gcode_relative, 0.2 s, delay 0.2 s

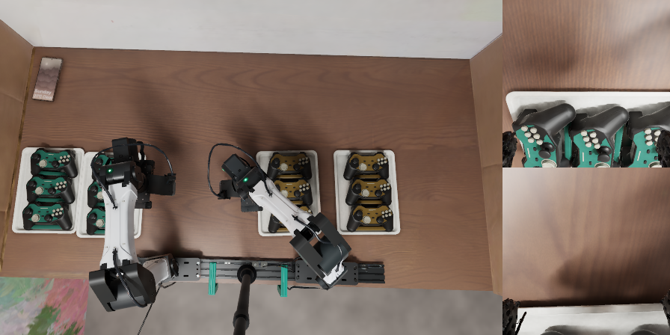R 256 0 46, 2 3 -100, 100 8 2, 91. L 252 313 145, 2 8 -100, -100 1 -1, 92. Camera 142 8 1147, 17 -1 -99, 2 -100 1

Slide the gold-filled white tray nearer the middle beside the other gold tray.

T1 G91 G1 X0.1 Y-0.5 Z-4.9 A0.0 B0.0 C0.0 S91.8
